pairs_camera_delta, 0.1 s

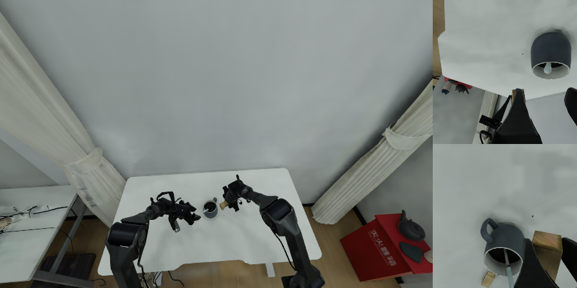R 70 336 1011, -11 59 80, 46 74 -49, 35. L -109 370 930, 61 41 68, -49 -48 73, 51. Camera 1117, -1 -69 -73

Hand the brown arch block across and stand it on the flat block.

R: position x=-18 y=+10 z=-27 rotation rx=+0.4 ry=-1.1 rz=-1.0 grip=-23 | L: position x=+24 y=-2 z=-15 rotation rx=-0.9 ry=-0.6 rz=-2.9 grip=+1
